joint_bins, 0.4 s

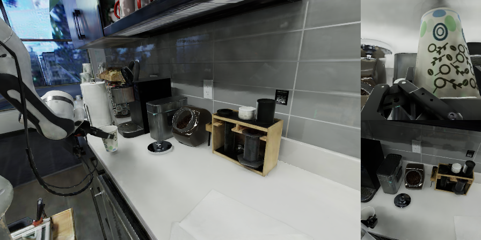R joints 41 -7 15 -148 -106 147 134, 361 404 104, 79 23 -57, -28 96 1, 81. Camera 228 -463 445, 51 79 -34, 83 -56 -6

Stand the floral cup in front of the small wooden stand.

128 128 128 128 127 128 129 238
